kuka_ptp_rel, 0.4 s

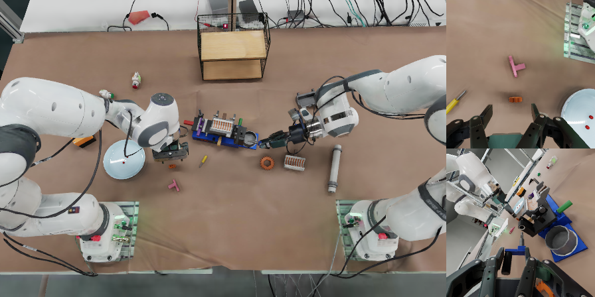R joints 18 19 11 -146 101 115 -111, 289 -112 118, -17 93 -32, 63 -15 -76, 40. L joints 5 9 -46 -150 -1 141 128, 243 268 64, -28 10 -95, -17 97 15, 70. Camera -57 34 1055, 33 2 -94, -1 -100 -2

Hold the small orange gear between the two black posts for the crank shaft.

R: PTP_REL {A1 -0.05, A2 0.14, A3 -0.04, A4 -0.04, A5 -0.02, A6 -0.05, A7 -0.16}
R: GRIP(0.5)
L: PTP_REL {A1 0.13, A2 0.04, A3 -0.13, A4 -0.09, A5 0.09, A6 0.07, A7 -0.10}
L: GRIP(70.1)
